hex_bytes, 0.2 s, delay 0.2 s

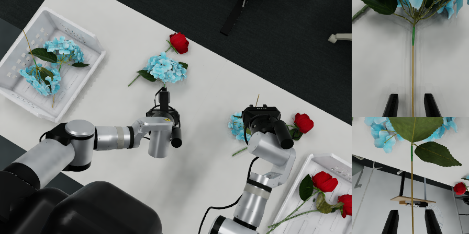R 284 1060 247, 6 75 66, -100 8 0, 38. L -50 1209 260, -1 86 51, 100 1 1, 36. Camera 1244, 0 98 20, 100 0 0

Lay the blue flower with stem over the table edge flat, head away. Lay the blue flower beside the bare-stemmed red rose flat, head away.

7FD80382B808807800ABC80C8058277F3802819AB3
